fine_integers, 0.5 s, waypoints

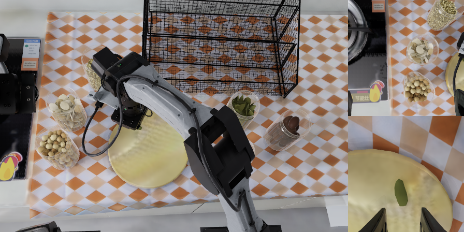R 311 42 67, -2 -1 -100, 91 -42 -1, 34. L 275 270 299, 44 -2 -90, -1 -100 2, 97. Camera -2 6 878, 37 -8 -93, -3 -100 7
31075,4213,6673,26476,16890,-307,3374,27543,26962,29889,30348,-7,7082,9730

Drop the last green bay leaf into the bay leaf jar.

30587,4217,2615,26452,16863,-326,3402,27543,26960,29904,30365,-12,7067,9820
